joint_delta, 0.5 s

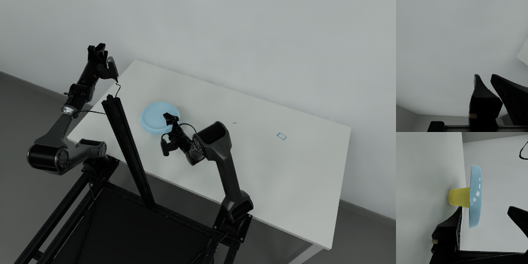R joints 59 120 -39 0 -66 -90, 249 100 103, 53 84 -14, 8 11 99, 99. L joints 16 46 -35 8 -7 82, 290 374 380, 96 27 5, 4 5 -100, 28. Camera -368 -322 1069, 53 24 -81, 41 -91 0

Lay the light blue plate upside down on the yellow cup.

R501458565501497499501 L500500500500500500499
